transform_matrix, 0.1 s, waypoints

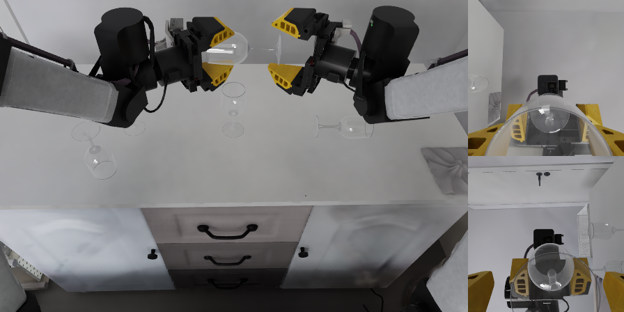R 439 -95 270, 50 86 -2, -3 0 -100, 79. L 438 -5 265, 48 -88 -3, 2 -2 100, 57. Camera -80 -5 602, 63 -2 -78, -2 -100 1
right matrix: 0.864 -0.032 0.502 0.439 -0.502 -0.003 0.865 -0.095 -0.026 -0.999 -0.019 0.270; gripper: 0.079
left matrix: 0.877 0.020 0.481 0.438 0.481 -0.018 -0.877 -0.005 -0.008 1.000 -0.025 0.265; gripper: 0.057

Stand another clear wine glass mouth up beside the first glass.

right matrix: 0.862 -0.037 0.506 0.439 -0.506 -0.009 0.862 -0.142 -0.027 -0.999 -0.026 0.264; gripper: 0.080
left matrix: 0.885 -0.007 0.465 0.435 0.462 -0.099 -0.881 0.019 0.052 0.995 -0.085 0.262; gripper: 0.052
